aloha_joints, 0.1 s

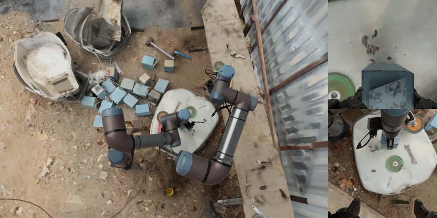R joints 77 -97 82 -75 -90 32, 446 -279 424, -1 0 -100, 71 71 -1, 88. L joints 21 -78 115 -130 -88 -114, 318 -122 85, 5 -2 -100, -71 71 -5, 75. Camera -58 -27 1615, 30 4 -95, 13 -99 0
[0.362, -1.353, 2.001, -2.263, -1.537, -1.982, 0.85, 1.339, -1.691, 1.436, -1.306, -1.566, 0.562, 1.00]

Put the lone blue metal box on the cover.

[0.365, -1.336, 2.014, -2.292, -1.537, -1.980, 0.39, 1.339, -1.691, 1.436, -1.306, -1.566, 0.562, 1.00]
